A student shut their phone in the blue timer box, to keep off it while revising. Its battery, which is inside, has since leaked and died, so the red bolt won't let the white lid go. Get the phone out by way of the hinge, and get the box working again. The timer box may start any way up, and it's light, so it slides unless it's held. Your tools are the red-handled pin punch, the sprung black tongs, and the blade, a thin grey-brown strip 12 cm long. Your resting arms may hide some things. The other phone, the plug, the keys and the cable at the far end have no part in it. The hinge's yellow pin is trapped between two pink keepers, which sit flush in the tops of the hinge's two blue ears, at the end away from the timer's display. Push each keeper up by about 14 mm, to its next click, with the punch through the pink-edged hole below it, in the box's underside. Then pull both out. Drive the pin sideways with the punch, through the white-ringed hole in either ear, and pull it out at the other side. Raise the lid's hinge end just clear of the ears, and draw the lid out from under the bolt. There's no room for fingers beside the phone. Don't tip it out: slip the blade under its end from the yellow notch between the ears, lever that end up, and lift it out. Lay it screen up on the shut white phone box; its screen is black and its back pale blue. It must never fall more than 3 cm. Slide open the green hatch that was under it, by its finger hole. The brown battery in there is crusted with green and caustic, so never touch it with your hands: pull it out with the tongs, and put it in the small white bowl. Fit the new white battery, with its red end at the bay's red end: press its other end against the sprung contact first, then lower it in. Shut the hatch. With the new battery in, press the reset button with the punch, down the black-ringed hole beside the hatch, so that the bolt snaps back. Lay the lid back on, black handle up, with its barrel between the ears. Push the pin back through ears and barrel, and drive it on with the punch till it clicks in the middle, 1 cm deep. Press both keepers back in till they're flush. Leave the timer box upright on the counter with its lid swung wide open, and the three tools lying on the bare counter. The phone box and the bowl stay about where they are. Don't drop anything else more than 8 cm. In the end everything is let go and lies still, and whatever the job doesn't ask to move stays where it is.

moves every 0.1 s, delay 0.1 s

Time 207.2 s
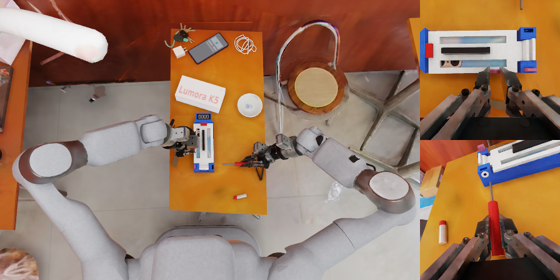C575 R529838313426566484496520598016e620726268 L484830325542591501501500400015e397703284

R502501499 L485515514
R502501499 L489516510
R502501500 L491516506
R502501500 L495510504
R502501499 L498509501
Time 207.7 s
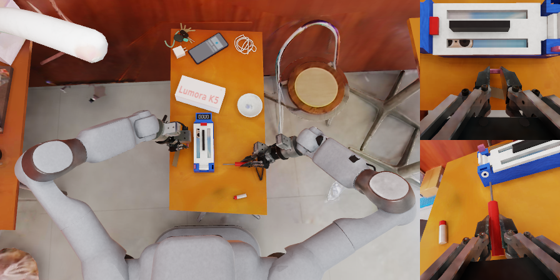C575 R529838313426566484496520598016e620726268 L477837331543590501502500400015e395708286

R502501499 L500509500
R502501500 L499510500
R502501500 L499508500e498509502
R502501499 L499508500e497509501
R502501499 L501507501
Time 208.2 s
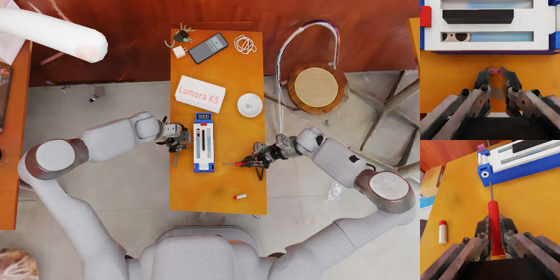C575 R529838313426566484496520598016e620726268 L477842330542591501502500400015e395711287

R502501500 L500505502
R502501500 L500503501
R502501499 L501502501
R502501499 L501502500500500500514
L501501500500500500511
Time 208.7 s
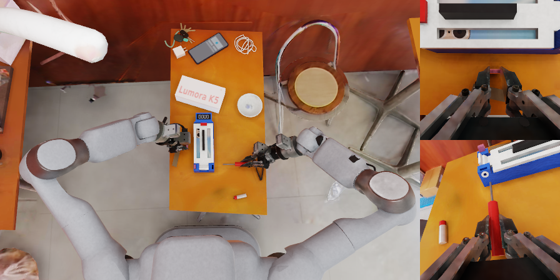C575 R529838313426566484496520598016e620726268 L477844331542591501502500400016e395713288

R502501500 L501500500500500500509
R502501500
hold
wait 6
L500490497
L501480494
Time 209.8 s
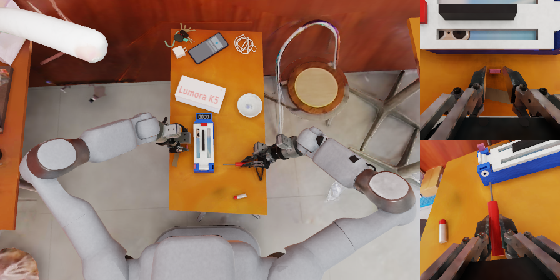C575 R529838313426566484496520598016e620726268 L477843330542591501502500400025e394711286

L504471481
L506469468
L508476465e482489481
L507484472e485496486
L505489478
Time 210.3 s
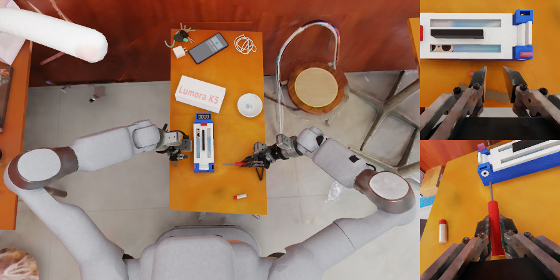C575 R529838313426566484496520598016e620726268 L480831318542591501503500400025e389705280

L504490483
L503492487
L502494491
L502497492
L503498493
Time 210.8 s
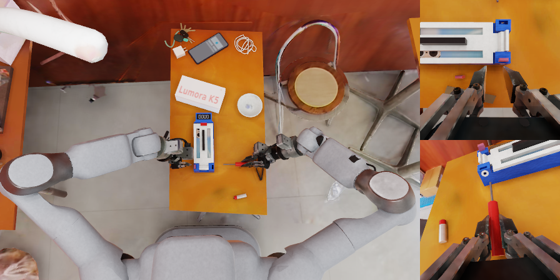C575 R529838313426566484496520598016e620726268 L481828313542591501502500400025e387704277

L503499492
L503499493
L503499493
L502498495
L501499497
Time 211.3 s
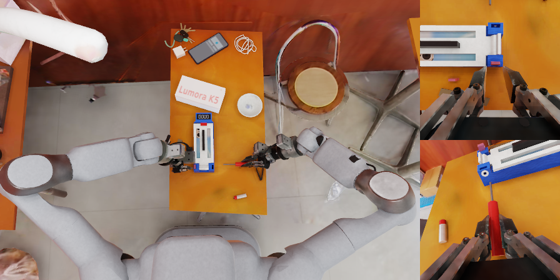C575 R529838313426566484496520598016e620726268 L483828309542591501502500400025e387704277

L500499500e502495499
Le502495499
hold
hold
hold
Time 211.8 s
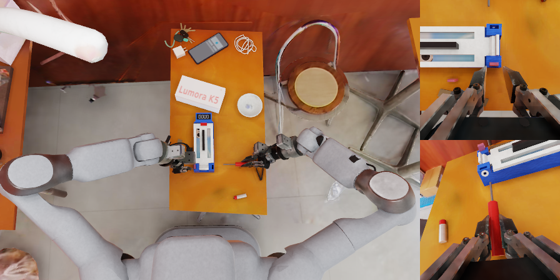C575 R529838313426566484496520598016e620726268 L483827309542591501502500400025e388703278

L501504500
L503508499
L504510498
L504510499
L504509500
L503507500
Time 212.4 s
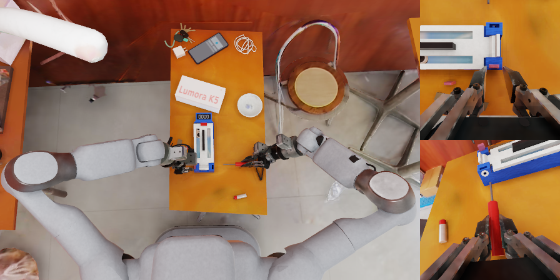C575 R529838313426566484496520598016e620726268 L484832309542591501502500400025e389705280

L504506500
L504507500
L503505500
L502503500
L502502501
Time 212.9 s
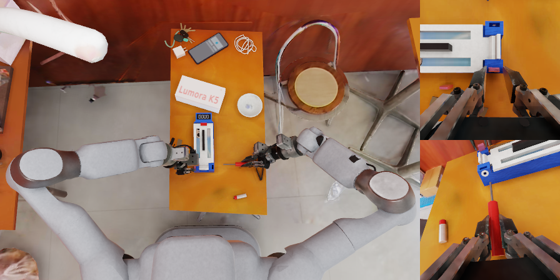C575 R529838313426566484496520598016e620726268 L486834309542591501502500400025e391707282

L501501500500500499474
L501501500500500499474
L500501500500500500484e502498501
L500500500500500500485e503497501
L499500500500500500485
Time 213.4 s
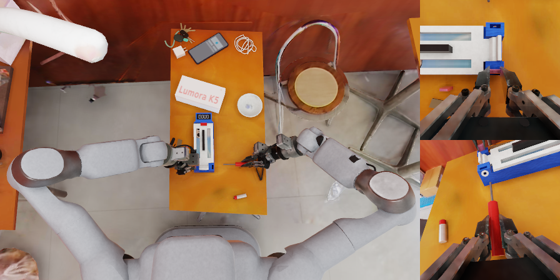C575 R529838313426566484496520598016e620726268 L486835309543590501502500400015e391707282

L499500500500500500485
hold
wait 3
L500496500
L500491500
L500488500
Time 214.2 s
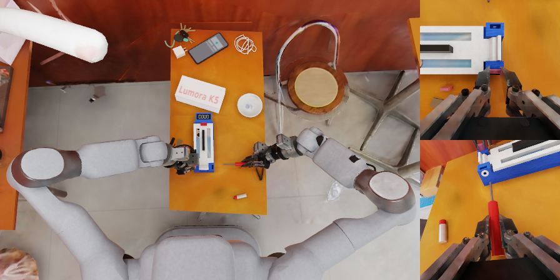C575 R529838313426566484496520598016e620726268 L486833309543590501502500400015e391705281

L501488500
L496492503
L490495505
L482506510
L480514512
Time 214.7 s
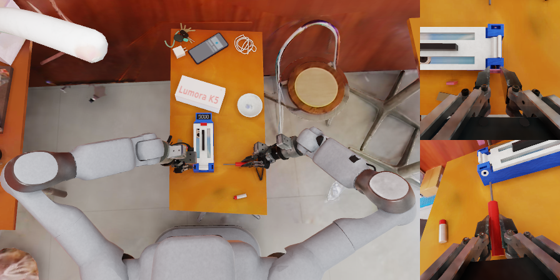C575 R529838313426566484496520598016e620726268 L483830310543590501502500400015e389704279

L485513508
L491513505
L493514504
L493515503
L496510502
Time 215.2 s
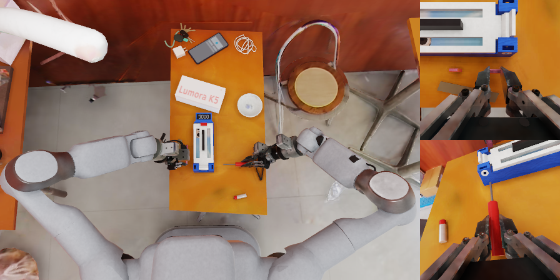C575 R529838313426566484496520598016e620726268 L477837313543590501502500400015e388707279

L498509501
L500508500
L500509500
L500508500e498509502
L500508500e498510502
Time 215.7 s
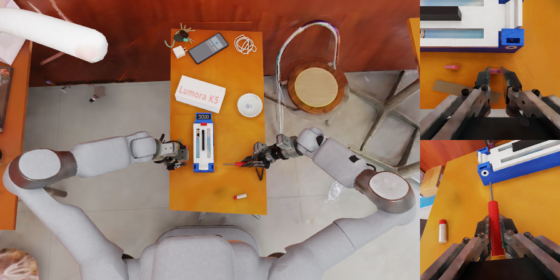C575 R529838313426566484496520598016e620726268 L476842314543590501502500400015e388710281

L501505500
L501504501
L501503501
L501502501500500500514
L501501500500500500511
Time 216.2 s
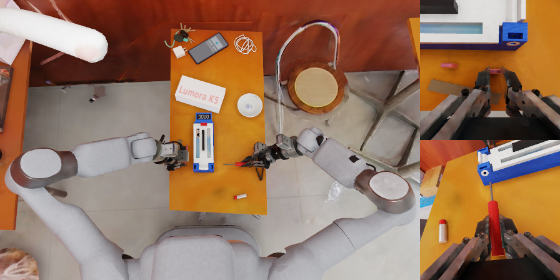C575 R529838313426566484496520598016e620726268 L476844314543590501502500400016e387712281

L501500500500500500508
hold
hold
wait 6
R497502495 L501491499500500497500
R493504489500501500490 L502482498500500495500
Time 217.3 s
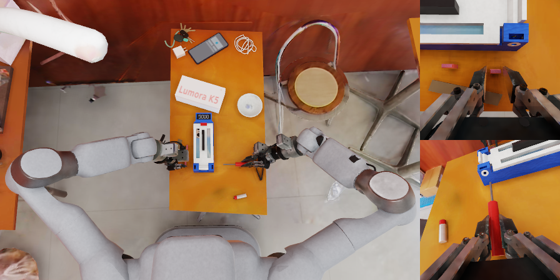C575 R529838313426566484496520598016e620726268 L476843314543590501502500400025e386712281

R487503489 L502479498501500489500
R483501492 L503482497501500484500
R483500497 L501486495499499484509
R484499498 L502488493499500484509
R490499499 L500493497500500491506e483514485
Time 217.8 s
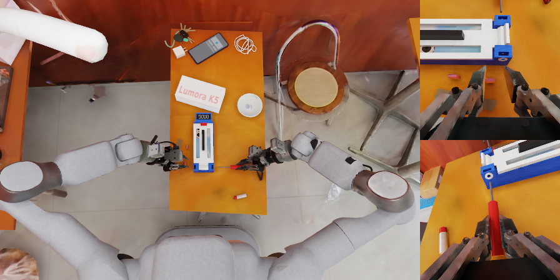C575 R523839310426566485498520598016e620726269 L479832312566575501501501400031e376715271

R494499498 L499496497500499493507e486514487
R497499499 L505491497500500490506
R497499499 L502494495499500491500
R497499499 L501496498500499494500
R497499499 L502497498500499494500
